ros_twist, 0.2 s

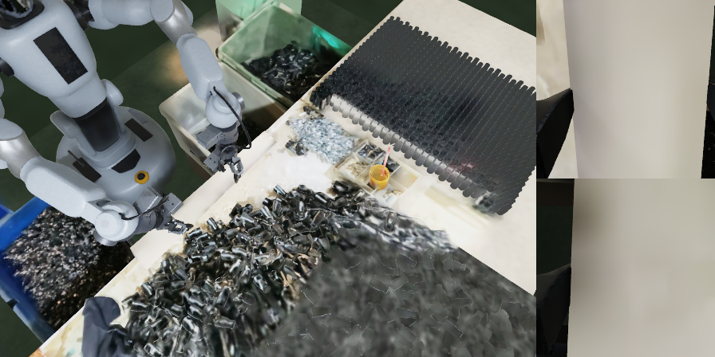R 686 -76 35, 2 47 -88, 100 0 2, 78. L 688 128 39, 9 -18 -98, -100 1 -10, 78. Camera 1152 -195 1095, -30 34 -89, 75 66 0

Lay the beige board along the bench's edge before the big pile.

right_twist: {linear: {x: 0.002, y: -0.107, z: -0.003}, angular: {x: 0.00, y: 0.00, z: 0.00}}
right_gripper: {position: 0.037}
left_twist: {linear: {x: 0.002, y: -0.108, z: 0.000}, angular: {x: 0.00, y: 0.00, z: 0.00}}
left_gripper: {position: 0.037}
